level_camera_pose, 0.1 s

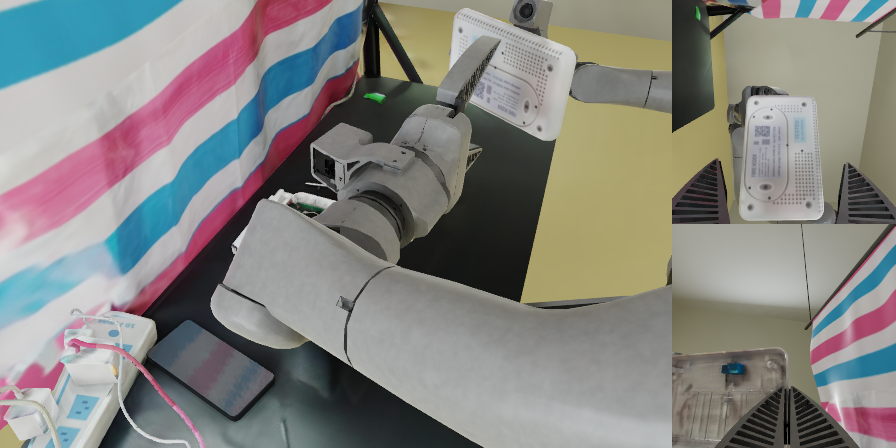R 156 339 756, -62 -42 -67, -74 2 67, 2. L 156 333 614, 52 0 85, 0 -100 0, 119. Camera 664, 0 64 77, 100 0 0
R539585439438458433426502567002 L539583403552500585500400500119

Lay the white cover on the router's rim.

R539584439440457433425501566000 L539584403552500586500400500120
